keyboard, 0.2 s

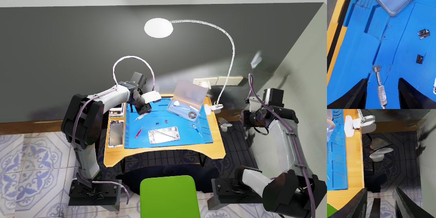R 386 715 438, -2 87 49, 100 1 3, 31. L -59 807 551, 35 90 25, 42 9 -90, 36. Camera 891, 2 83 56, 100 -3 0

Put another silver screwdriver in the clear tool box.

R> x1 L> a25 f13 s5 k2 q5 l1
